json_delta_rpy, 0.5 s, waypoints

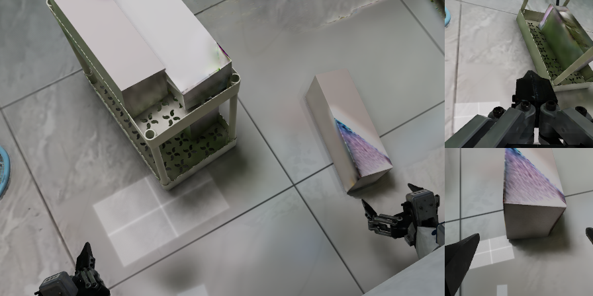R 208 -369 119, 77 -14 -63, -19 -98 -1, 100. L 378 179 218, 81 -36 -47, -19 -91 37, 0. Camera 118 57 1185, 29 -17 -94, -50 -87 0

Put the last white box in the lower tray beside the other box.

{"right": {"position": {"x": 73.6, "y": -17.3, "z": -57.8}, "rotation": {"roll": -2.0, "pitch": -5.8, "yaw": -0.3}, "grip": 1.00}, "left": {"position": {"x": -0.1, "y": -0.2, "z": 0.0}}}
